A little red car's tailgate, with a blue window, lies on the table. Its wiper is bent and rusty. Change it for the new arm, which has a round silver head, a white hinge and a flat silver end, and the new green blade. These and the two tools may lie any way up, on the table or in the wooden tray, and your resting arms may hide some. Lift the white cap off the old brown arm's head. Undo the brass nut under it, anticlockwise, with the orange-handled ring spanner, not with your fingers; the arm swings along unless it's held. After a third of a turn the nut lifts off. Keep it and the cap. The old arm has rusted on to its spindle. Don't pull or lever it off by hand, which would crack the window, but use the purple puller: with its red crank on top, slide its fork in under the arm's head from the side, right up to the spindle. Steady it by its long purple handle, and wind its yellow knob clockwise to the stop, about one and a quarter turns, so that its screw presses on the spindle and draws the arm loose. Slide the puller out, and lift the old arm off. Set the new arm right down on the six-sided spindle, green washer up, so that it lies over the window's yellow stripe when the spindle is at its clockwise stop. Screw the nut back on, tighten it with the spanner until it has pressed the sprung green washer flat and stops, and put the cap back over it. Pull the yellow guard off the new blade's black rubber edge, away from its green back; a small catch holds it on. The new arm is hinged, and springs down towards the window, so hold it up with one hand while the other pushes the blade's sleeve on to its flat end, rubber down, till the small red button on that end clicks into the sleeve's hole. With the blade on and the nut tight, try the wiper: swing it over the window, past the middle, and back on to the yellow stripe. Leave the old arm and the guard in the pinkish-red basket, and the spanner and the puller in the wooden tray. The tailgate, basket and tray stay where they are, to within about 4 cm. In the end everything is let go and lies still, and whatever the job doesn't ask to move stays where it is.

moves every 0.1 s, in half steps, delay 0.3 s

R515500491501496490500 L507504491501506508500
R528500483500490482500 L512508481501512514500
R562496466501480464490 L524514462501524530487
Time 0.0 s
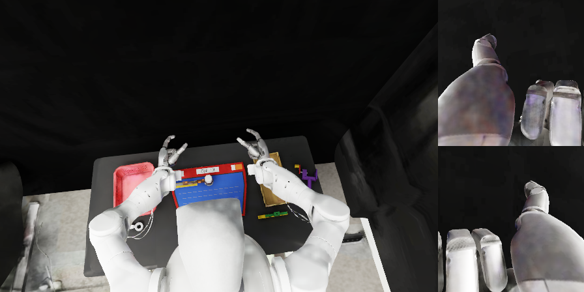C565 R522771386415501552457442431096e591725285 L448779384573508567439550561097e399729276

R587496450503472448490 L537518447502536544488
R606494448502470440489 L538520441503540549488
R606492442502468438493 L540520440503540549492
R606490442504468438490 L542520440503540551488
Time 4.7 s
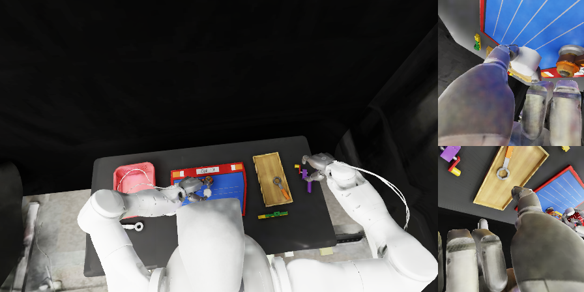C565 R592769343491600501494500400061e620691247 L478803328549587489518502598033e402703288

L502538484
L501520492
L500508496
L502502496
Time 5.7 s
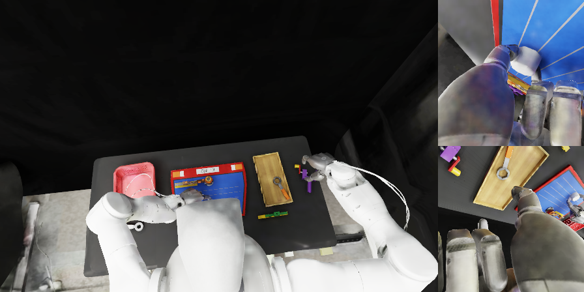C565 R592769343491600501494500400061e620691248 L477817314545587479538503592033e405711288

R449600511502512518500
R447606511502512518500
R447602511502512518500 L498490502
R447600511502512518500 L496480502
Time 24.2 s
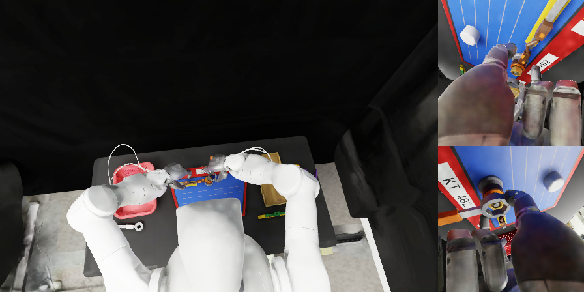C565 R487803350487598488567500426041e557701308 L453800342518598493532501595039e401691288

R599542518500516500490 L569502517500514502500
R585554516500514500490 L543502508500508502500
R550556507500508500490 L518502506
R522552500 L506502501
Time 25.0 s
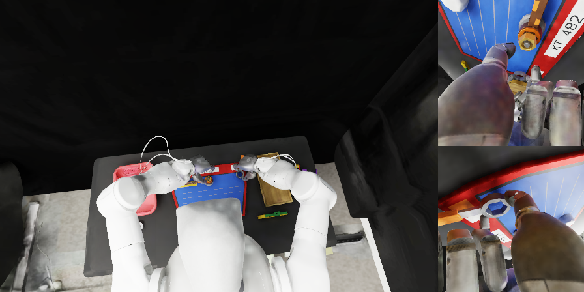C565 R523816357485599493551502414041e572708303 L479800349514599491548501588042e419696297

hold
hold
R500500500500502500521 L500510500
R500500500500502500521 L500518500500498500500
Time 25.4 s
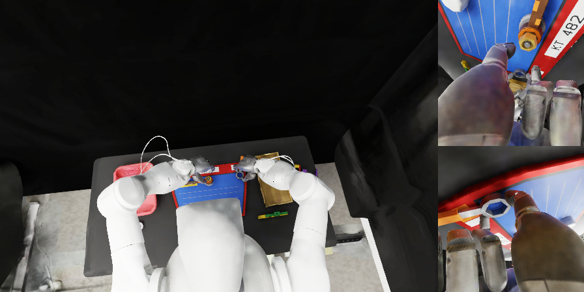C565 R522818357485599493551501414041e571710303 L479800349514599491548502588042e419696297

R500500500500500500518 L502534498502496500500
L504548498502494500500
L504538496
L502522496
R500492500 L500508498500500500460
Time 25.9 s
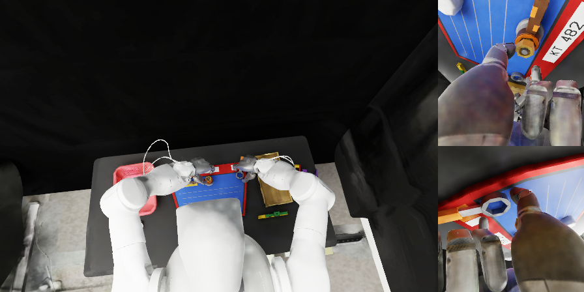C565 R522818357485599493551501414056e572710303 L479806349514599492546501589042e420699297

R500486500 L500502498500500500460
R504472502 L502500502500500500480
R504462502 L500500502500500500480
R506468505 L500500500500500500480
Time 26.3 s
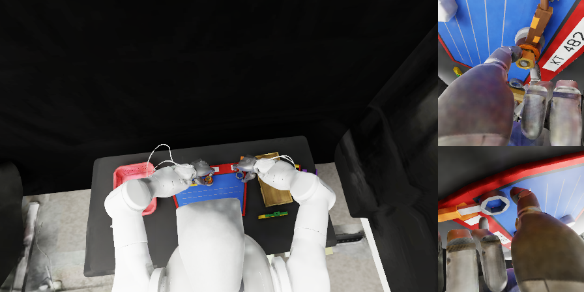C565 R522817357485599493551501414056e572709303 L480810349514599492545501589023e422703297

R504480502
R502492500
hold
hold
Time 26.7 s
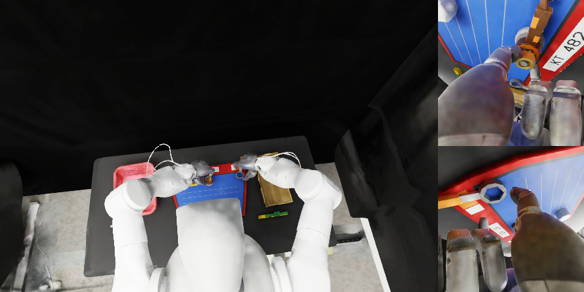C565 R523811357485599493551501414056e575704303 L480810349514599491545502589023e422703297

hold
R518502500500504500500 L500494502
R534502499500508500500 L500488502
R570500501500516498500 L498476498
R602500502500524496500 L495466493502502498490
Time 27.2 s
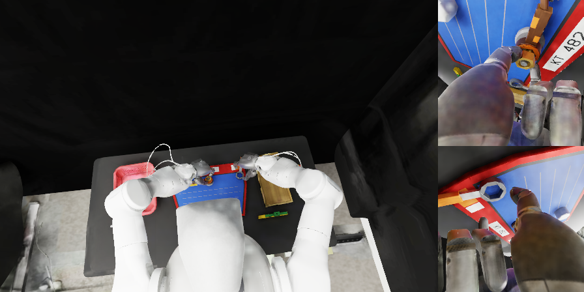C565 R524810357485599493550501414056e576703303 L480810349514599491545502589023e422703297

R618500501503528494506 L473470465502510498490
R618500501503528494506 L455476441500516498490
R620500502500528496505 L443494424500520498490
R621500500500528496500 L436514411502524498490
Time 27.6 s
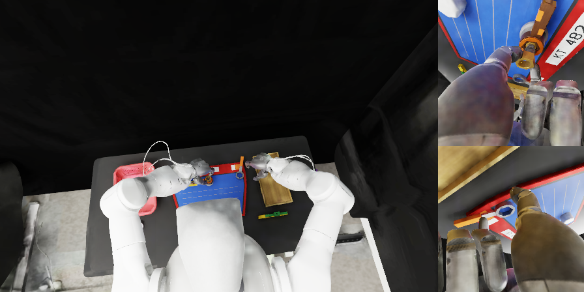C565 R541810357486599495538501408058e584701299 L478805346514599491547501588023e419698296

R621502500500528496500 L440538416500522498490
R621502500502528496500 L449552429500518498490
R621502498500528496500 L468556453500512498490
R621502500500528496500 L486554477
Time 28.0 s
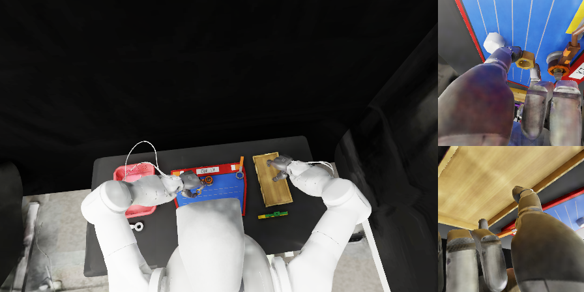C565 R567810357489599498518500402063e594700293 L466806329514598490561500579023e409694293

R617502499501528494500 L495536487
R609502496501526494500 L500516496
R579500498500518498500 L500506500
R549502497500512500500 L500502498
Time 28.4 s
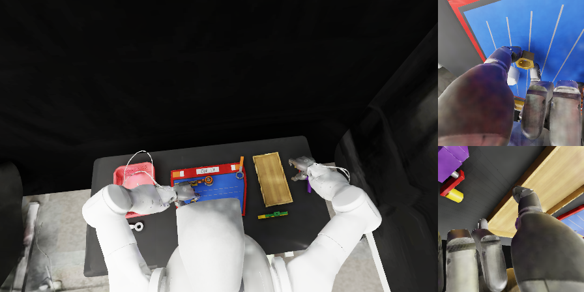C565 R593811357493600501497501400063e600701287 L460817320514598489566499575023e408700292

R520502500
R504500498
hold
hold
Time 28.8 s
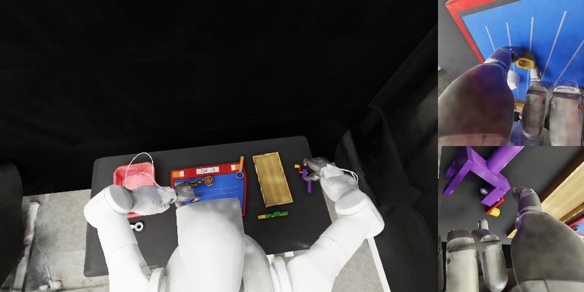C565 R608811357495600502484501401063e602703284 L460818320514598489566499575023e408702292

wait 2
R502510500 L500500500500502500524
R504520498500502498500 L500500500500502500524
R502534496 L500500500500500500518
R502546498498502500500
